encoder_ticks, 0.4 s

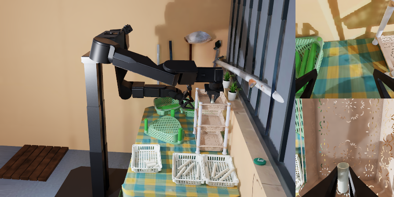R joints -74 8 67 -29 -51 74 59, 699 -66 310, -1 29 -96, 100 4 0, 17. L joints 5 -8 -1 86 0 1 -34, 601 263 155, 84 8 -54, 1 -99 -14, 99. Torso joints 36. Base. Camera 521 -1747 921, -11 93 -34, 99 11 0
1203,2144,2808,1716,1465,2886,2723,17,2100,1957,2039,3027,2050,2055,1665,99,36,0,0,2048

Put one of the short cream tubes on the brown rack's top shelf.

1203,2135,2808,1740,1516,2889,2685,14,2100,1957,2039,3027,2050,2055,1665,99,36,0,0,2048
